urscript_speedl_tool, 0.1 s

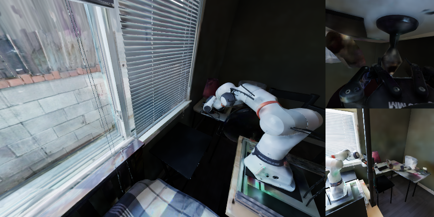R 604 688 1293, 41 26 87, -91 10 40, 50. Camera 777, 1 52 85, 100 -2 0

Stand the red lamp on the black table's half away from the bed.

speedl(in_tool([-0.026, -0.011, -0.015, 0.05, -0.01, 0.01]), a=5)
rq_move(228)
